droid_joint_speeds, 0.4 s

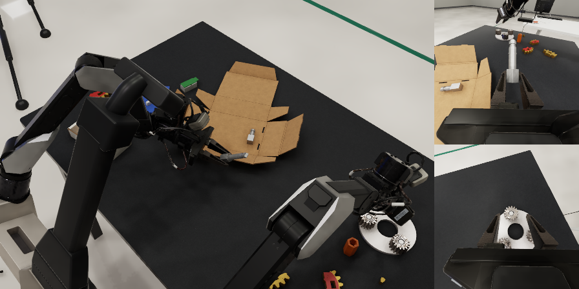R joints -11 119 -109 5 -8 11, 610 -424 87, 72 -25 -64, -33 -94 0, 55. L joints -36 113 -54 -61 -30 22, 392 -30 98, 35 -91 -20, -93 -37 3, 22. Camera -106 -516 964, 45 47 -76, 72 -69 0

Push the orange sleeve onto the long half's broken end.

[-0.02, -0.20, 0.10, 0.53, 0.10, 0.02, 0.42, 0.19, 0.11, -0.44, 0.41, -0.78, 0.25, 1.00]
